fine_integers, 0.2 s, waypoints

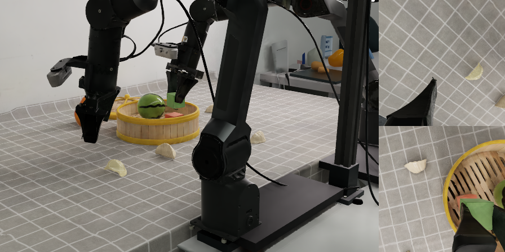R 392 10 110, 9 35 -93, 97 -24 0, 27. L 290 334 124, 19 3 -98, 62 -78 10, 99. Camera -479 900 401, 65 -70 -28, -73 -68 0
39188,1031,10988,-22718,-17751,-4228,2703,28979,33362,12402,29057,10371,2984,9910

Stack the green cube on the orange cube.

39574,1213,9945,-22751,-17775,-4263,0,28954,33366,12421,29066,10374,2969,9960
